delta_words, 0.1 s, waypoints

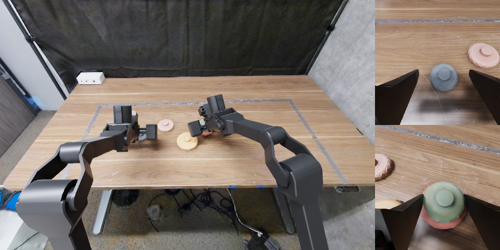R 71 587 560, -26 71 65, 93 1 37, 62. L -218 564 507, -2 66 75, 100 1 2, 81. Camera 622, -1 72 69, 100 1 0

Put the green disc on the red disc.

R left 1 up 1 tipaway 0 close 7 L right 1 tipaway 0 open 1
